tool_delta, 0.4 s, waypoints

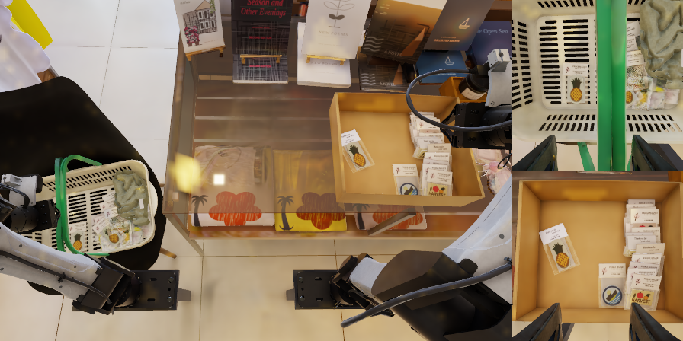R 366 480 276, 0 87 49, 100 0 0, 44. L -493 840 199, -8 95 30, 98 2 21, 49. Camera 752, 4 93 37, 100 -4 0

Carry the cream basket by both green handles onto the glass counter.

R500500500500499501501 L530512504498517498511
